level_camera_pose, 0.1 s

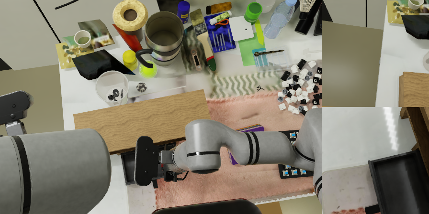R 12 924 104, -19 98 3, 2 -3 100, 16. L -237 782 140, -3 96 27, 96 -5 28, 0. Camera 989, 0 96 27, 100 0 0
R503731276481598503502497600016 L441695285497596527596495528000

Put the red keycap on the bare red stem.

R516727275484599506478491597000 L452703283507597523596487527000
